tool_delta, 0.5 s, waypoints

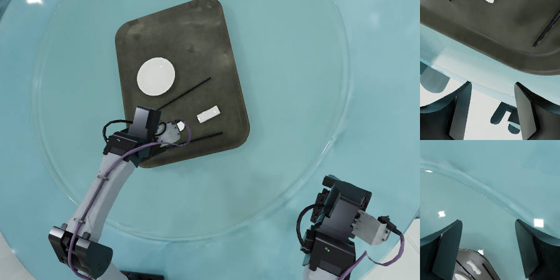R 138 793 5, 38 85 37, -25 48 -84, 69. L -424 826 156, -39 88 29, 30 42 -86, 56. Camera 909, -21 96 18, 98 21 0

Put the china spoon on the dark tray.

R500500500500500500499 L355510501499484467514
